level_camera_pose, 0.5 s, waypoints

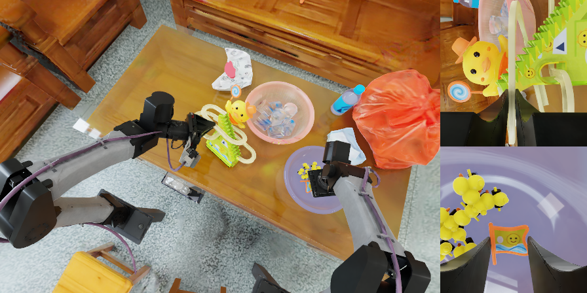R 340 748 105, 35 94 2, 7 -1 -100, 41. L -27 601 273, 91 41 3, -38 87 -29, 7. Camera 986, 0 95 32, 100 0 0
R585687276535594502507499400041 L493650318591541503462587471007

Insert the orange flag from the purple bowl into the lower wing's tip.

R585687276535594501506499400034 L489651313595530507472594481000
